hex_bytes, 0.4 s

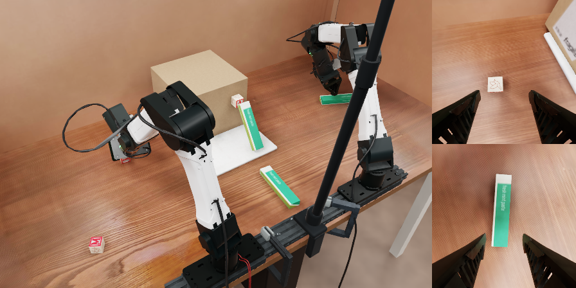R 431 775 1218, 44 89 6, 18 -2 -98, 60. L -273 776 884, -24 71 66, 94 1 34, 68. Camera 844, 0 65 76, 100 1 0

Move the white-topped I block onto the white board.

81A7F78207E17E88315FB7FE7DA81781C7D77C2491
